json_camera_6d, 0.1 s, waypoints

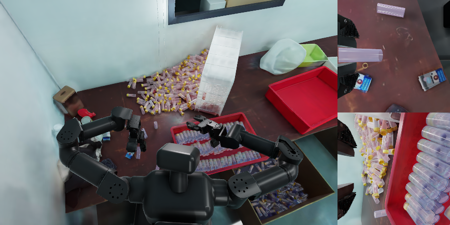R 148 51 1257, -51 -24 82, -80 49 -35, 46. L -185 230 1192, -3 69 72, -100 -7 3, 25. Camera 1234, 0 -57 -82
{"right": {"position": [0.148, 0.051, 1.257], "rotation": [0.322, 0.838, 0.441, -0.795, 0.492, -0.354], "gripper": 0.046}, "left": {"position": [-0.185, 0.230, 1.192], "rotation": [-0.069, 0.719, -0.692, -0.997, -0.068, 0.029], "gripper": 0.025}}

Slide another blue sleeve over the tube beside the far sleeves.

{"right": {"position": [0.147, 0.052, 1.257], "rotation": [0.321, 0.838, 0.441, -0.796, 0.491, -0.353], "gripper": 0.046}, "left": {"position": [-0.192, 0.153, 1.216], "rotation": [-0.061, 0.854, -0.517, -0.998, -0.055, 0.028], "gripper": 0.015}}
